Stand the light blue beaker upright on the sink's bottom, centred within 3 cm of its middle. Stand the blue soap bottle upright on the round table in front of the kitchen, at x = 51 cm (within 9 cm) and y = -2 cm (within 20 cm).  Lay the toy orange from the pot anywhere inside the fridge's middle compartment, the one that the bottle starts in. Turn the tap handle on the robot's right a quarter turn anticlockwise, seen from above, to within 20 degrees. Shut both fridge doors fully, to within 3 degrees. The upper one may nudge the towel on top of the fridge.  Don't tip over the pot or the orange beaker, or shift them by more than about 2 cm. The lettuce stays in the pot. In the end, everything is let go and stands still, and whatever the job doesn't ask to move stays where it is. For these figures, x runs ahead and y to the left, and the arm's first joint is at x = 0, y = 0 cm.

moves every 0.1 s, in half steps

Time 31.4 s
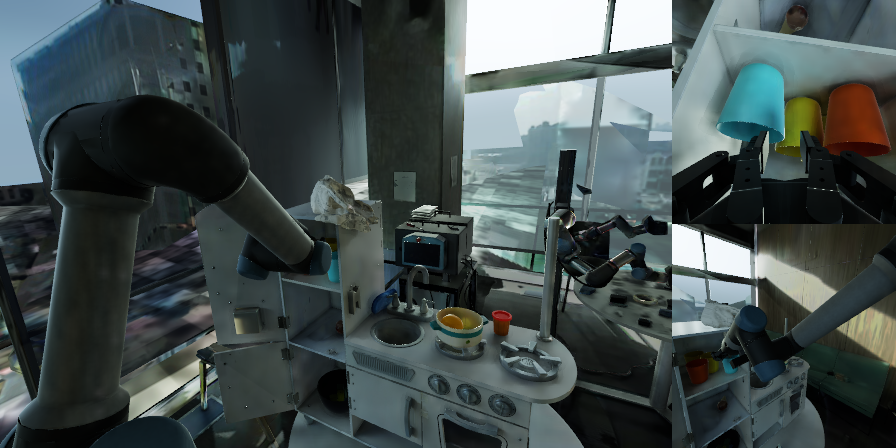C514 R482585494543563565413511548030

R520518522
R518516520
R517514518
R515512517
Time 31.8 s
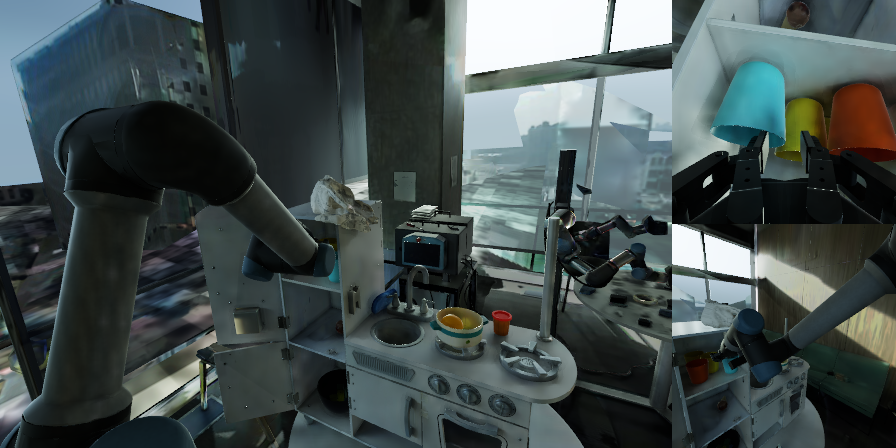C514 R484587496543563565413511548030

R513512515
R511510515
R512510513
R510510512
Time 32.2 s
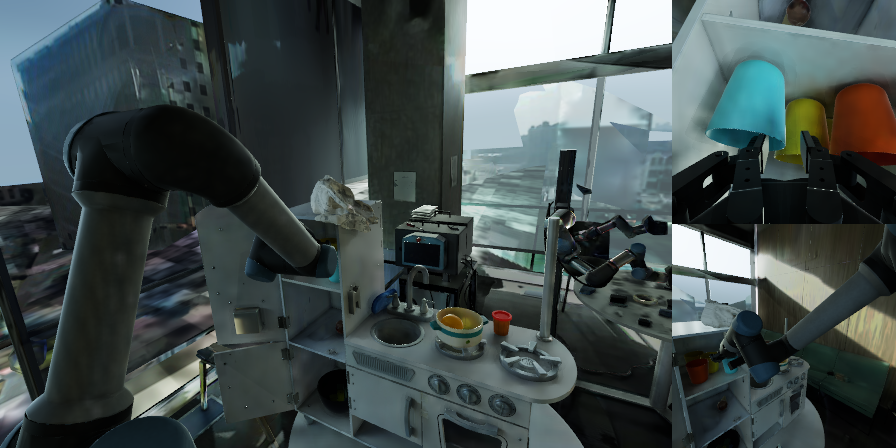C514 R485588498543563565413511548030

R510508510
R510508510
R509506508
R509506508
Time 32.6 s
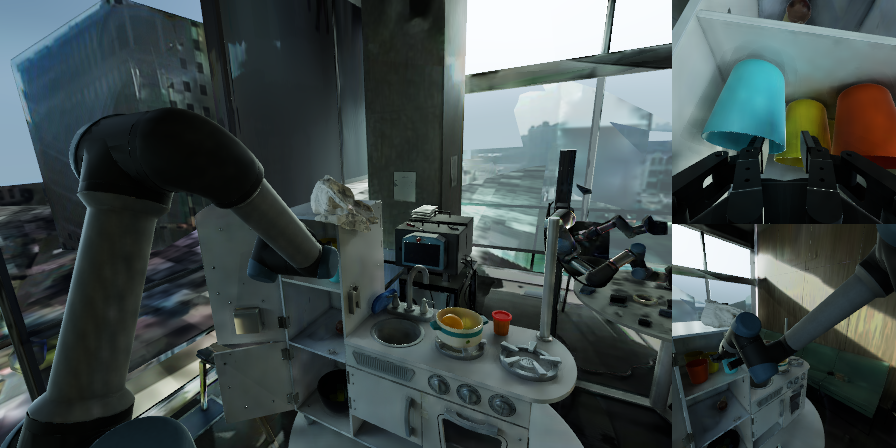C514 R486589499543563565413511548030

R507504507
R507504507
R507504507
R507504506
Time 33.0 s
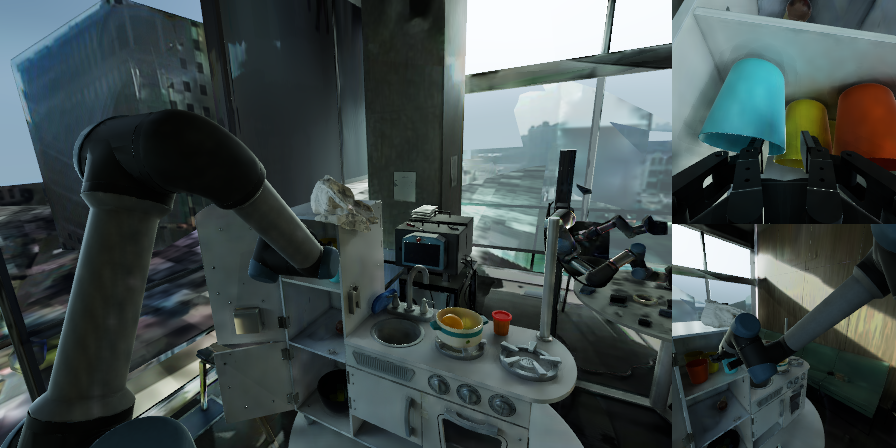C514 R486590500543563565413511548030

R507504506
R507504506
R507504506
R507504506
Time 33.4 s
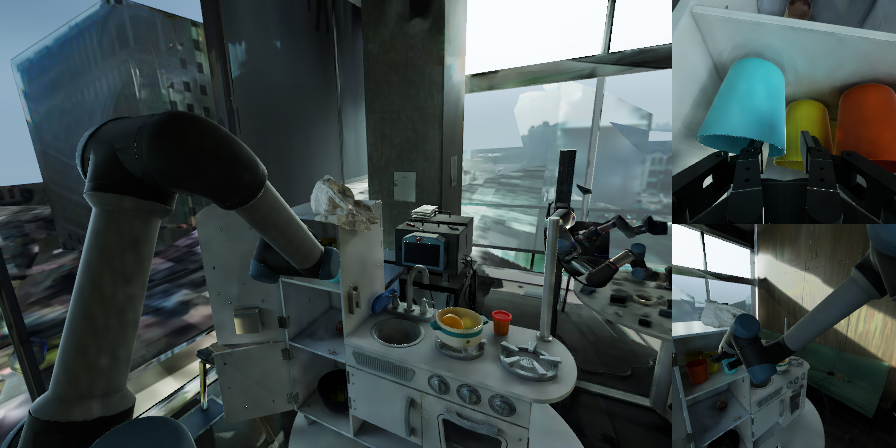C514 R487590501543563565413511548030

R507504506
R507504506
R505504505
R505502503
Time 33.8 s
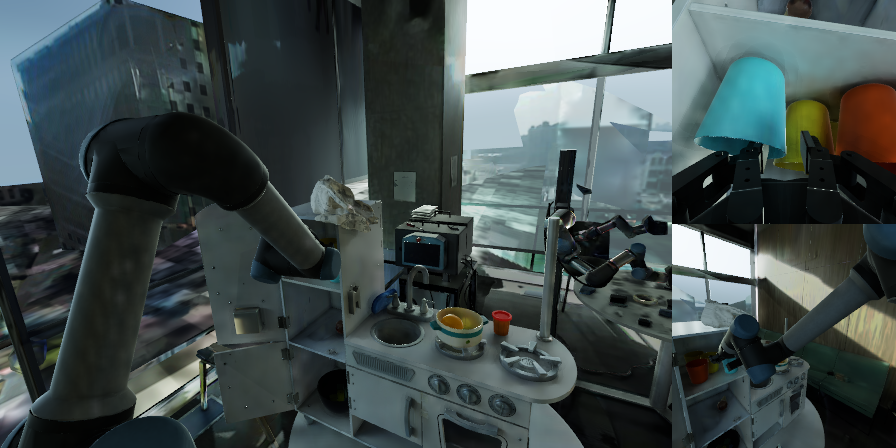C514 R487591501543563565413511548030

R504500503
R504500501
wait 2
R502500500500500500470
R502500500500500500470
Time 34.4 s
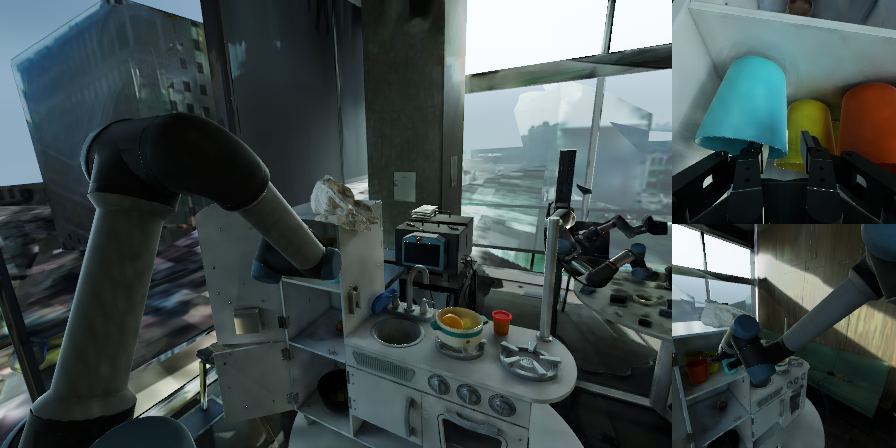C514 R487591501543563565413511548030

R500500500500500500470
hold
R500500500500500500478
R500500500500500500491
